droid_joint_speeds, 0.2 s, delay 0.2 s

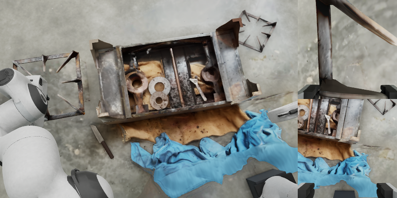R joints 0 -39 -1 -160 -1 121 44, 327 -304 401, 0 -1 -100, 2 -100 1, 78. L joints 10 47 8 -86 -1 125 -14, 647 516 173, -16 5 -99, 96 -23 -17, 76. Camera 365 151 1062, 20 -7 -98, -32 -95 0

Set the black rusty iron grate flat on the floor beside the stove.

[0.00, 0.00, 0.00, 0.00, 0.00, 0.00, 0.00, 0.00, 0.01, 0.30, -0.01, 0.11, -0.03, 0.18, 0.00, 0.55]
